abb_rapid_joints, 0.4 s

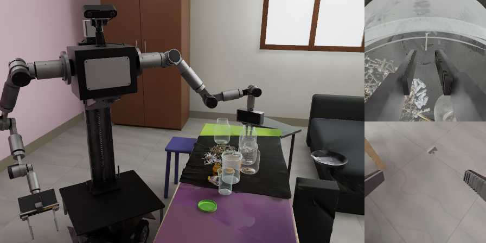R joints 72 -70 -96 -75 24 5 -3, 393 -394 -48, 77 2 -64, 1 -100 -1, 92. L joints -111 -56 27 -60 5 98 -45, 258 830 84, 0 0 -100, 92 40 1, 21. Torso joints 511. Base. Camera 1652 -445 860, -82 47 -34, 50 87 0
T_ROB_R: MoveAbsJ [72.4,-70.3,-96.4,-74.7,23.7,5.3,-2.7], vmax, fine, tool0;
T_ROB_R: g_MoveTo 92.0;
T_ROB_L: MoveAbsJ [-110.6,-56.2,26.6,-60.1,4.6,98.4,-44.9], vmax, fine, tool0;
T_ROB_L: g_MoveTo 20.7;
Set_torso [511.0];
Set_base [0.0,0.0,0.0];

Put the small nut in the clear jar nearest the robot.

T_ROB_L: MoveAbsJ [-111.0,-55.9,26.6,-62.5,5.0,101.4,-44.8], vmax, fine, tool0;
T_ROB_L: g_MoveTo 21.8;
Set_base [-0.2,-0.1,0.0];
